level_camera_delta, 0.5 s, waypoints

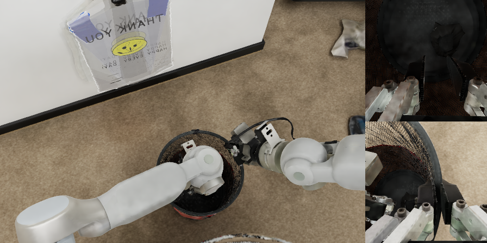R 126 972 333, -43 81 39, 76 10 64, 7. L 52 1112 242, 2 100 4, 91 -3 42, 29. Camera 1215, 0 92 39, 100 0 0

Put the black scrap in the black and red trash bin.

R500500500500500500493 L489305493502500498501
